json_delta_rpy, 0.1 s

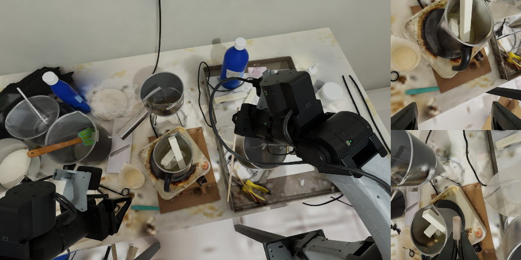R 369 -143 324, 55 30 -78, -15 -89 -44, 4. L 238 172 294, 38 -46 -80, -29 -88 37, 64. Camera 180 4 794, 35 -8 -93, -20 -98 1

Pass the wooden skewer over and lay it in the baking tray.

{"right": {"position": {"x": -3.4, "y": -12.5, "z": 2.4}, "rotation": {"roll": -1.4, "pitch": -0.4, "yaw": 1.0}, "grip": 0.00}, "left": {"position": {"x": 3.3, "y": 12.5, "z": 2.0}, "rotation": {"roll": 1.4, "pitch": -0.4, "yaw": 1.2}, "grip": 0.70}}
